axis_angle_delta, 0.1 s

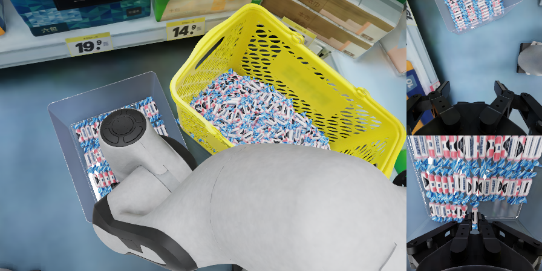R 236 -5 50, -19 -7 -98, 36 -93 -1, 10. L 325 317 316, 0 2 -100, -100 0 0, 85. Camera 168 -22 830, 24 -17 -96, -4 -99 16

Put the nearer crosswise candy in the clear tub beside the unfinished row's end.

right position: -0.3 0.3 -1.0; rotation: -0.37 -0.52 -0.77 0.6; gripper: 0.0
